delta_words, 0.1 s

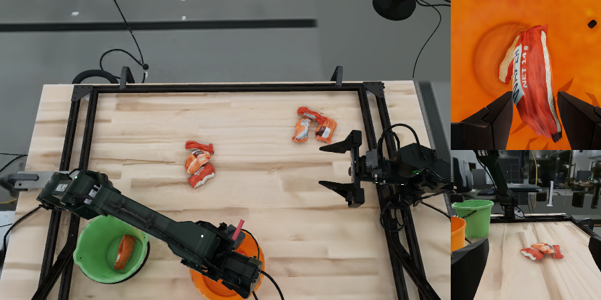R 234 835 314, -100 -1 9, 9 -3 100, 80. L 1 905 89, 21 98 -2, 79 -18 -59, 33. Camera 1040, 0 92 39, 100 0 0

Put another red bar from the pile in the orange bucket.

R right 0 L down 21 tipleft 2 close 33
